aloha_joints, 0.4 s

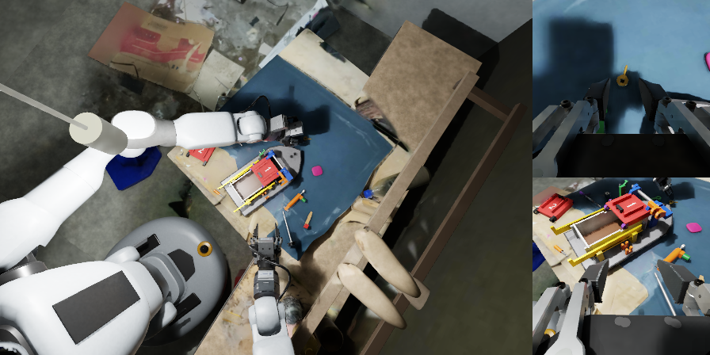R joints 37 37 -115 113 76 8 9, 443 -73 135, 46 63 -62, 82 -58 2, 60. L joints -3 -71 64 -40 -76 18 6, 765 119 15, 60 -33 -73, -48 -88 1, 37. Camera 463 -40 1087, 8 11 -99, 81 -59 0
[-0.047, -1.237, 1.110, -0.697, -1.335, 0.315, 0.098, 0.37, 0.638, 0.646, -2.001, 1.978, 1.328, 0.135, 0.149, 0.61]

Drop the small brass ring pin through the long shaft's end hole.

[-0.035, -1.270, 1.121, -0.631, -1.320, 0.289, 0.129, 0.37, 0.638, 0.646, -2.001, 1.978, 1.328, 0.135, 0.149, 0.61]
